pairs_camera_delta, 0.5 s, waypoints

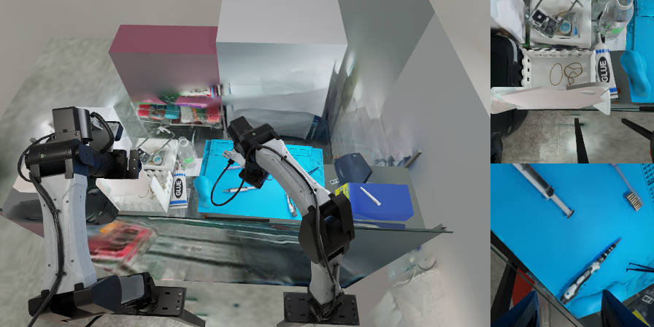R 45 40 887, 11 35 93, 57 -79 23, 44. L -319 5 739, 2 6 100, 100 1 -2, 98. Camera 938, -1 -53 -85

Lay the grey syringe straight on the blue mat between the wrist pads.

R: position x=-83 y=+15 z=+84 rotation rx=-12.1 ry=-11.4 rz=-32.2 grip=-1
